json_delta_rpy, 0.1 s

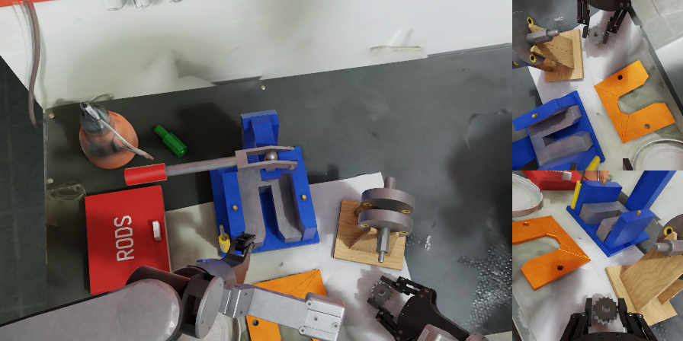R 282 -191 39, 70 56 -44, 71 -62 35, 31. L 332 11 128, 27 -28 -92, -86 37 -36, 59. Camera 170 21 918, 36 -6 -93, -15 -99 0

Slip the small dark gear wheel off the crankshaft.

{"right": {"position": {"x": -1.9, "y": -3.1, "z": -3.7}, "rotation": {"roll": 4.2, "pitch": 5.4, "yaw": -0.5}, "grip": 0.28}, "left": {"position": {"x": -5.7, "y": -14.6, "z": -10.4}, "rotation": {"roll": 4.0, "pitch": -1.4, "yaw": -6.0}, "grip": 0.82}}
